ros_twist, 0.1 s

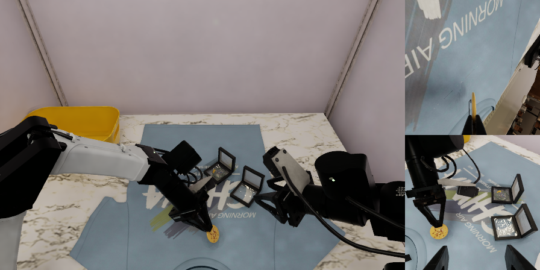R 185 -146 190, 58 63 -51, 74 -67 1, 54. L 182 -17 53, -33 -62 -71, -26 -67 70, 3. Camera -156 3 642, 77 -1 -64, -1 -100 1

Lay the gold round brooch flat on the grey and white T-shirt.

right_twist: {linear: {x: 0.000, y: 0.001, z: -0.003}, angular: {x: 0.00, y: 0.00, z: 0.00}}
right_gripper: {position: 0.056}
left_twist: {linear: {x: 0.000, y: 0.003, z: -0.034}, angular: {x: -0.02, y: 0.03, z: -0.03}}
left_gripper: {position: 0.000}
